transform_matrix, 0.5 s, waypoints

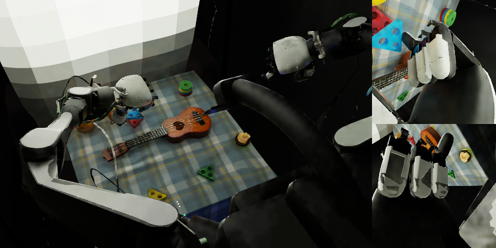R 414 -367 153, 1 0 -100, -45 -90 -1, 57, tips 40 116 72, 44 37 85, 26 79 3, 39 82 -12, 57 74 -22. L 556 57 46, 5 -6 -100, 24 -97 7, 45, tips 23 -107 82, 23 -41 88, 19 -76 14, 35 -75 4, 52 -75 -7. Camera -245 248 857, 62 -29 -73, -42 -91 0
right matrix: 0.895 -0.446 0.007 0.414 -0.446 -0.895 0.003 -0.367 0.004 -0.006 -1.000 0.153; gripper: 0.057; thumb: 0.040 0.116 0.072; index: 0.044 0.037 0.085; middle: 0.026 0.079 0.003; ring: 0.039 0.082 -0.012; little: 0.057 0.074 -0.022
left matrix: 0.969 0.244 0.047 0.556 0.246 -0.967 -0.062 0.057 0.030 0.072 -0.997 0.046; gripper: 0.045; thumb: 0.023 -0.107 0.082; index: 0.023 -0.041 0.088; middle: 0.019 -0.076 0.014; ring: 0.035 -0.075 0.004; little: 0.052 -0.075 -0.007

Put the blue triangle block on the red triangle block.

right matrix: 0.894 -0.447 0.008 0.414 -0.447 -0.894 0.003 -0.367 0.006 -0.006 -1.000 0.154; gripper: 0.061; index: 0.044 0.038 0.085
left matrix: 0.969 0.243 0.045 0.566 0.245 -0.968 -0.054 0.055 0.030 0.063 -0.998 0.030; gripper: 0.037; thumb: 0.022 -0.108 0.082
